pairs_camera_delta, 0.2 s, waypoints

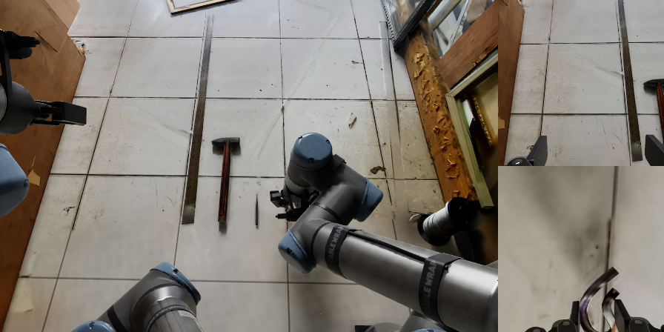R 122 113 898, 0 46 89, -100 4 -2, 35. L -336 -82 567, 0 -1 100, 100 2 0, 88. Camera 892, -1 -47 -89

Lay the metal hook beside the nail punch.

R: position x=+0 y=+7 z=+14 rotation rx=-0.1 ry=+0.1 rz=+0.0 grip=-35 | L: position x=+0 y=+0 z=+0 grip=-1
